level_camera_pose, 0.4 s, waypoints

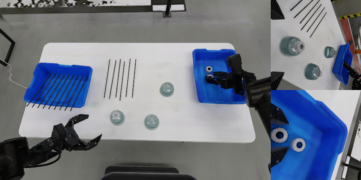R 388 827 430, -27 77 58, 91 0 41, 50. L -193 745 152, 68 50 53, 62 0 -79, 103. Camera 856, -3 92 39, 100 3 0
R597707358473577558591500541050 L452686288568550553562500421103

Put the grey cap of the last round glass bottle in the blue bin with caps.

R595685351474577559591500541050 L461699294568550553562500421103
